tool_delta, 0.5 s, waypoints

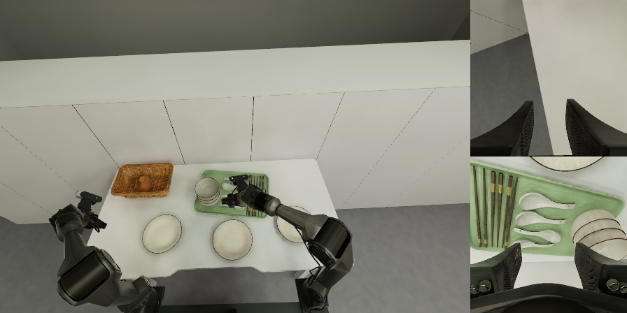R -8 801 438, -20 89 41, -97 -12 -20, 59. L -603 778 346, -35 87 35, 88 43 -18, 26. Camera 987, -2 76 65, 100 3 0

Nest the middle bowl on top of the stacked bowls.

R501501499500499500501 L500500500500500500500
